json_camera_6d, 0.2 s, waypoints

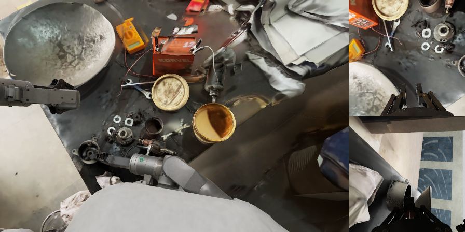R -245 125 751, -93 -10 34, -28 -38 -88, 0. L -275 -49 686, 40 0 92, -9 100 4, 19. Camera 794, 0 -34 -94
{"right": {"position": [-0.245, 0.125, 0.751], "rotation": [-0.219, 0.919, -0.329, -0.281, -0.382, -0.880], "gripper": 0.000}, "left": {"position": [-0.275, -0.049, 0.686], "rotation": [0.912, 0.093, -0.400, -0.085, 0.996, 0.036], "gripper": 0.019}}

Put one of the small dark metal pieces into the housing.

{"right": {"position": [-0.243, 0.127, 0.757], "rotation": [-0.221, 0.918, -0.329, -0.296, -0.384, -0.875], "gripper": 0.000}, "left": {"position": [-0.242, -0.026, 0.724], "rotation": [0.829, 0.443, -0.342, -0.473, 0.881, -0.003], "gripper": 0.017}}
